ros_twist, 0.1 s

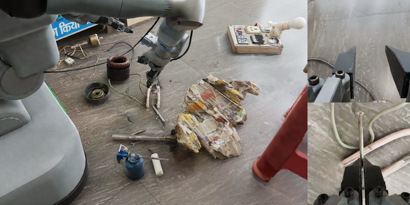R 405 -35 100, -15 26 -95, 90 43 -2, 3. L 479 216 212, 77 -4 -64, -5 -100 0, 31. Camera -138 -844 1008, 40 57 -72, 81 -58 -1

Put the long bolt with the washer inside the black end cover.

right_twist: {linear: {x: -0.171, y: 0.180, z: 0.021}, angular: {x: -0.01, y: 0.14, z: -0.86}}
right_gripper: {position: 0.000}
left_twist: {linear: {x: 0.000, y: 0.000, z: 0.000}, angular: {x: 0.00, y: 0.00, z: 0.00}}
left_gripper: {position: 0.030}
